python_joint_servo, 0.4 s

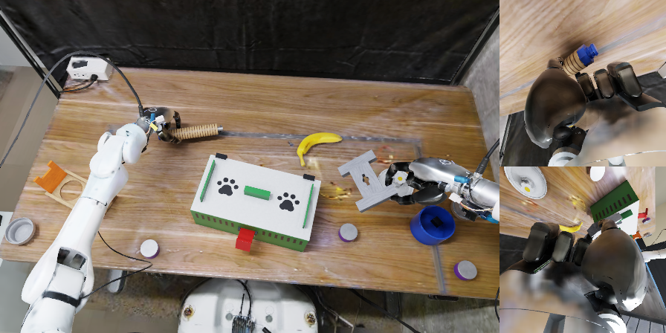R joints -73 -66 25 -99 7 27 44, 468 -326 250, -8 49 -87, -99 -16 0, 23, tips -27 -145 238, -26 -178 239, -7 -144 142, 13 -146 137, 32 -150 128. L joints 21 34 33 -66 41 1 -27, 719 251 60, 5 -24 -97, 97 23 -1, 33, tips -34 148 232, -35 192 234, -12 153 144, 5 159 133, 24 162 123. Camera 111 -8 1038, 46 2 -89, 5 -100 0
right.servo_j([-1.267, -1.156, 0.434, -1.722, 0.124, 0.467, 0.773])
right.gripper.move(0.023)
right.move_thumb(-0.027, -0.145, 0.238)
right.move_index(-0.026, -0.178, 0.239)
right.move_middle(-0.007, -0.144, 0.142)
right.move_ring(0.013, -0.146, 0.137)
right.move_little(0.032, -0.150, 0.128)
left.servo_j([0.367, 0.585, 0.575, -1.152, 0.715, 0.020, -0.478])
left.gripper.move(0.033)
left.move_thumb(-0.034, 0.148, 0.232)
left.move_index(-0.035, 0.192, 0.234)
left.move_middle(-0.012, 0.153, 0.144)
left.move_ring(0.005, 0.159, 0.133)
left.move_little(0.024, 0.162, 0.123)

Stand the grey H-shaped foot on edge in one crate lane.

right.gripper.move(0.000)
right.move_thumb(-0.027, -0.144, 0.238)
left.servo_j([0.354, 0.558, 0.595, -1.079, 0.721, -0.005, -0.434])
left.gripper.move(0.000)
left.move_index(-0.036, 0.193, 0.234)
